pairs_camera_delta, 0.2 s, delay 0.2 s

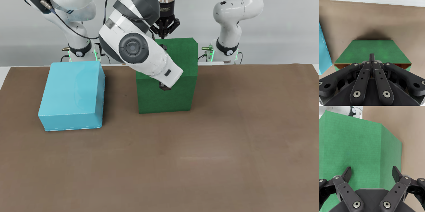R 34 -130 863, 28 0 96, 10 99 -3, 87. L 14 -270 953, -2 65 76, 100 -6 7, 0. Camera 889, 2 -59 -81

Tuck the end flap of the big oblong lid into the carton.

R: position x=-6 y=-8 z=+26 rotation rx=+0.9 ry=-0.5 rz=+2.1 grip=-1 | L: position x=+1 y=+10 z=-1 rotation rx=-0.8 ry=-0.3 rz=-0.9
